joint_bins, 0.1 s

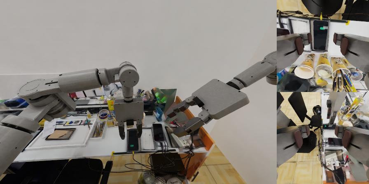R joints 40 38 131 93 -19 60 -85, 391 -169 264, -1 71 -70, 100 1 0, 101. L joints -19 99 -2 -68 -108 96 95, 456 54 78, 0 -1 -100, -9 100 -1, 92. Torso joints 97. Base. Camera 53 1 635, 87 1 -49, 0 -100 -1

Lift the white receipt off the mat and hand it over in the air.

128 128 128 128 128 128 128 255 127 116 128 121 127 131 120 229 128 128 128 128
